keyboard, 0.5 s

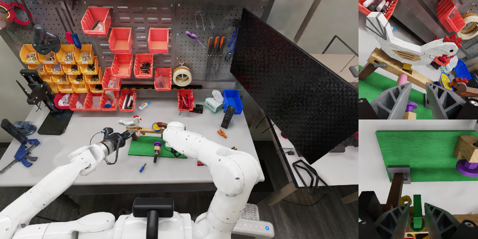R 5 887 578, 1 86 51, -100 -2 5, 19. L -226 816 550, 46 43 78, 70 -71 -2, 19. Camera 1046, 3 78 62, 100 -3 0

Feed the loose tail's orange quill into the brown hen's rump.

R> d4 r35 s21 e1 x1 L> x1
